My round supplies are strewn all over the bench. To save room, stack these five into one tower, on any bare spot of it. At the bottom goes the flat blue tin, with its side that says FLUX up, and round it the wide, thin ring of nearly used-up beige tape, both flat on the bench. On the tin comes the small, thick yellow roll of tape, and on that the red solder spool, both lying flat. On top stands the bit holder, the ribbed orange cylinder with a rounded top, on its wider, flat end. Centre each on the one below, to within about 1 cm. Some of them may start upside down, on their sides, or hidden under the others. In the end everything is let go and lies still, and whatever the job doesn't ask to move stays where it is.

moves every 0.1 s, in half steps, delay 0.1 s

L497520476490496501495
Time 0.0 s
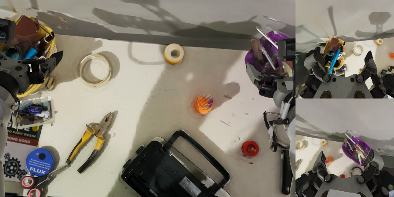C579 R562681307492558581600500509121e566677184 L437677313515557581598501481121e423673189

L493538452482494501495
L498530462486496499500
L498530462486494499490
L495538450480492501491
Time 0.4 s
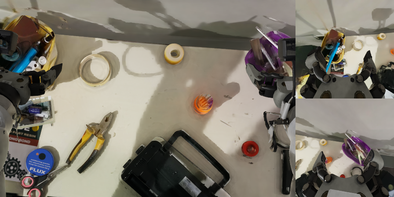C579 R562681307492558581600500509121e566677184 L436683305512565575599499485113e424672185

L495548440476492501494
L496530464486496499500
L496530464486496499492
L493540450482494501492
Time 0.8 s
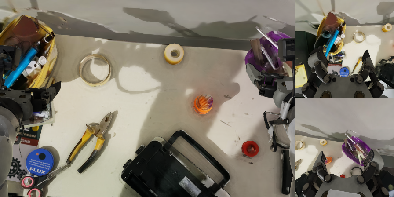C579 R562681307492558581600500509121e566677184 L435691296509575566599498489105e425671181

L493548440478492501495e490492468
L498532458484494499500e485494481
L498532460484496501492
L495540450480494501492
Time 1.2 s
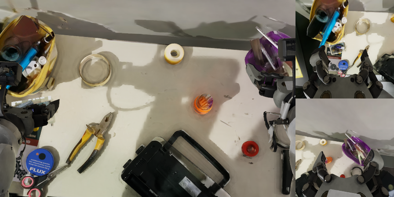C579 R562681307492558581600500509121e566677184 L433699286506583556600497495097e424670176

L493550442478492501495
L496534460486494499500
L498536458484494499495
L495544450478494501495e485492487
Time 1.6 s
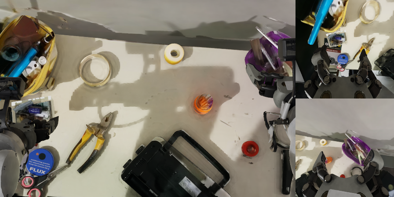C579 R562681307492558581600500509121e566677184 L432706277503589546600497500091e424669173

L493552442476492501500e481492485
L496534460484496501500
L496536460484496499500
L494542456482494499500
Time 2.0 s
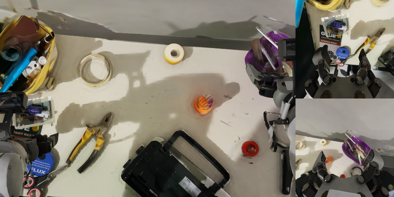C579 R562681307492558581600500509121e566677184 L431714269501594535600497504088e423668170

L493546452480492501500
L496536462484494501500
L501520480492498500500e480496499
L499518484492498500500e476496501
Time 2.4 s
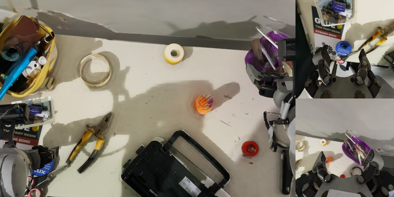C579 R562681307492558581600500509121e566677184 L430721261500597523600498509088e422667169

L497520482492498500500
L499520482492498498500
L499516486494498500500
L497514488494498500500
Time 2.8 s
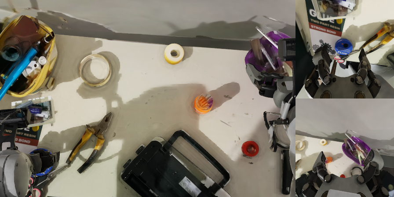C579 R562681307492558581600500509121e566677184 L430724258499598519599499510088e420667169

L499512488494498500500e472496503
L497512488
L499512490496500500500
L499510490
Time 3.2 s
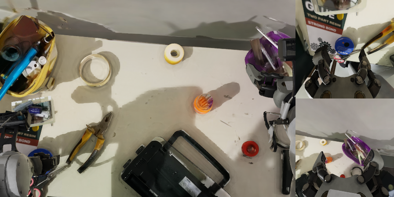C579 R562681307492558581600500509121e566677184 L430727256499599516599499512088e416666169

L500506494
Le486498505
Le486498507
hold
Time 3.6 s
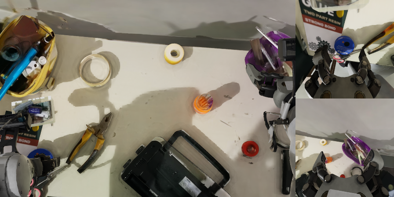C579 R562681307492558581600500509121e566677184 L430727255499599515599499512088e415666169

hold
hold
L500508502
L498516506502502500500
L498520508504504500500
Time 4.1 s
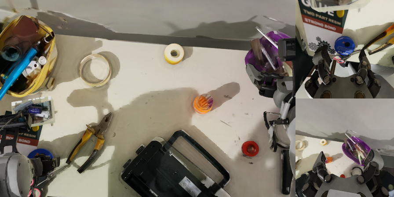C579 R562681307492558581600500509121e566677184 L429729255499599515599499512088e414666169

L496522506504502502500e480494501
L498514500502500502490e476494501
L498508498500502500490
L500502500500502500460
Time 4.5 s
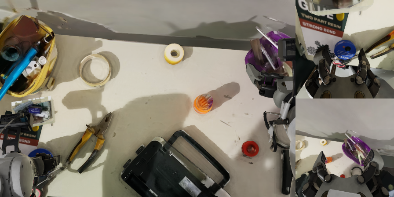C579 R562681307492558581600500509121e566677184 L429732256499598518599499510079e412665169

L498502498500500500460
L500500500500500500460
L500500500500500500460e474494507
L506478508500504500460e465494518
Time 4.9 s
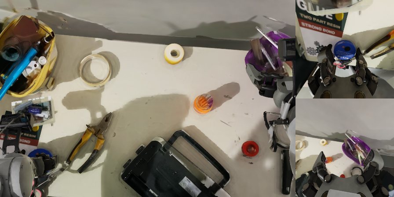C579 R562681307492558581600500509121e566677184 L429732256499598518599499511066e410665171

L515458513500510500460
L538442534504518500490
L555442545506522500490
L563456551506524500490e421484600
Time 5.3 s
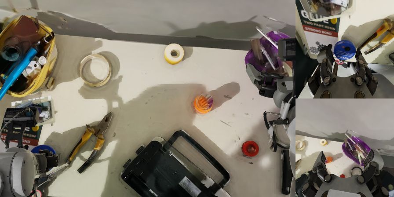C579 R562681307492558581600500509121e566677184 L436723261502598518600498501066e404664179

L557470547506524502490e433480604
L556480541504522500490
L558486541504522500490
L562490541504520500490e498496582
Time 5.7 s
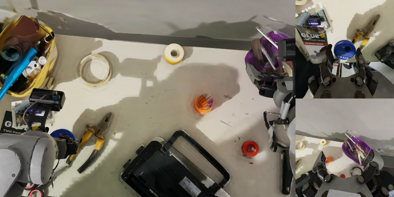C579 R562681307492558581600500509121e566677184 L448719269505598520599498485066e395662196

L564492541504520500490e506498580
L562494545504522500490
L566498543504520500490
L566500541504518500490
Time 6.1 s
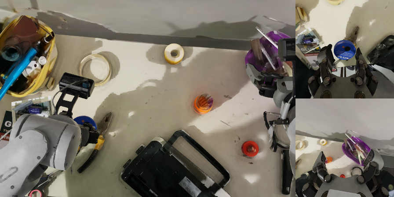C579 R562681307492558581600500509121e566677184 L461719277508597521596498472066e398662210

L541500524502512500490e505488552
L539500526502512498490e501482556
L546504536504518502490
L564506541504520500490
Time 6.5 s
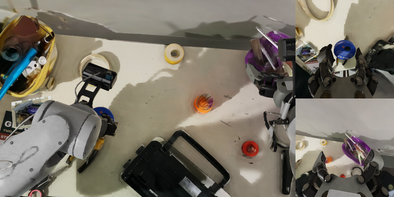C579 R562681307492558581600500509121e566677184 L470720282511597521592498461066e402662220

L543502524502512498490
L539504524502510498490e516486543
L552510531502516500490e525482555
L560510541504520502490
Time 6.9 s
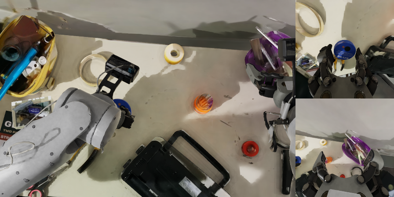C579 R562681307492558581600500509121e566677184 L479721287514597521589498454066e408661226

L541504524504512500490
L539510520502510500490
L543518526502514500490e530488534
L546516528502514498490e530486536
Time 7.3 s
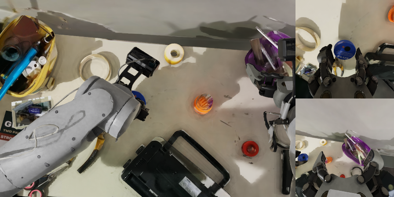C579 R562681307492558581600500509121e566677184 L489724292516596521583498444066e415660233

L533512524502512500490
L521506513502506500490
L519508509502506500490
L517510509502506500490
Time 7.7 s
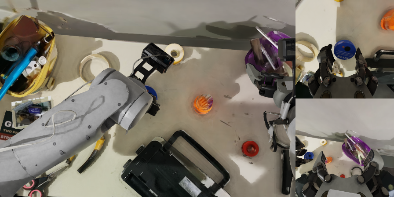C579 R562681307492558581600500509121e566677184 L494727296518596521579499439066e419658238

L517510509502506500490e511490515
L515508509e507488518
L511506509500504500490
L512506507500504500490
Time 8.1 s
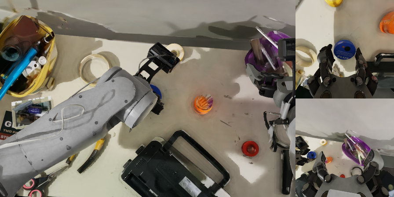C579 R562681307492558581600500509121e566677184 L496729297518596521577499436066e421657240

L514506507502506500490
L514506507
L506502506
L504498504
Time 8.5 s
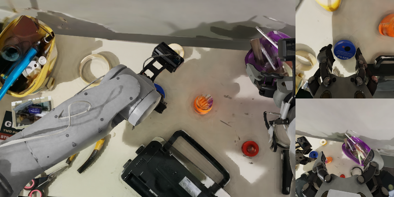C579 R562681307492558581600500509121e566677184 L498731298519596521576499435066e423657241

L502496502
L502496502
L502496502
L502496502
L502496502
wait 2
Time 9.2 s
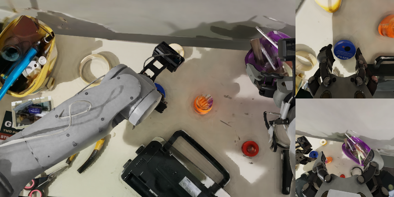C579 R562681307492558581600500509121e566677184 L499730298519596521575500434066e423657241

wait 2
L500504498
L502508498
L502512498
L500516496
R478516509498494498492 L500512496498500500523
R457534516494490498492 L498508496498500500523
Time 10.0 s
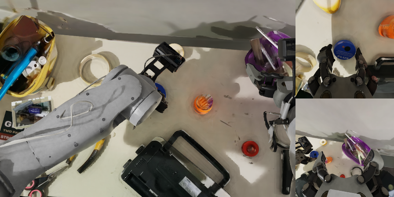C579 R561682308492558581599500510119e566677185 L499731299519596521575500434068e424657241

R443544521492486498483 L498508496498500500519
R441542525492486498488 L500506496
R447538523494486498492 L498506496
R447536523494486498488 L492494498
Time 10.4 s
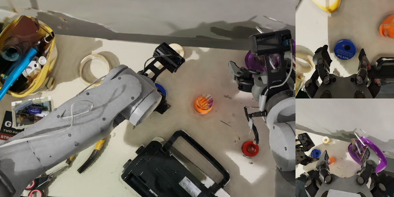C579 R550691312485563577598499520103e565677189 L499732298519596521575499434087e423657241

R445542523492486496489 L484482503500502500500
R443542523494486496493 L482476507502504498500
R443540523494486498489 L469474516502506498510
R443542523492486498489 L455474520502510498510e452480509
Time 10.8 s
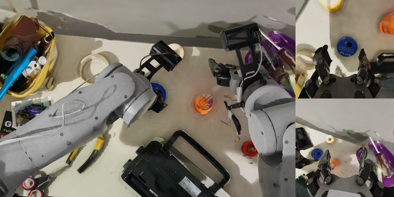C579 R539700316479567571596498529090e563677196 L495728299521596521572499431091e419656241

R443542523492488498493 L447474525504510498506e448478507
R445542523494488498492 L439482529504510496508
R443542523494486498493 L435490530502512496507
R445542523492486496500 L428492534504510498505
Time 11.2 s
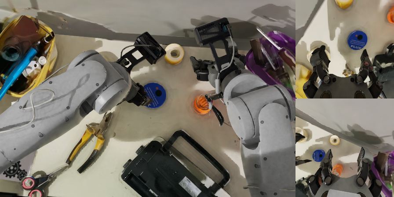C579 R528709321474571566593499538078e561677202 L484724304525595520566499424103e410652241

R465524516496492498500 L455494520
R467524516496492498500 L457500518502506498500
R465532516496490498500 L457502520502510496500
R461532514496490498500 L441504527502506498500
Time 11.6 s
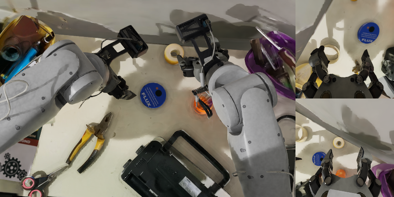C579 R521715324471574561590499544077e558676208 L475724309528594520560499420104e404649240

R469526512496492498500 L453504521502506498500
R480514509498494500500 L475502511
R484512509498496500500 L478504509500502500500
R484514507498496500500 L480506509
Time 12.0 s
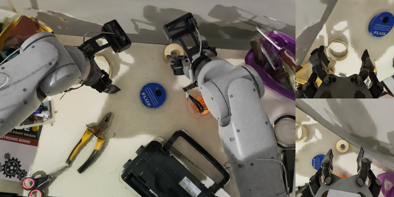C579 R517719326469575558588499548077e556675212 L469724311530593520556499417104e400648240

R482514505498496500500 L475508511500500498500
R488512505498496498500 L482506509500502498500
R488510505 L482504507
R488508507498496500500 L484504507502502500500
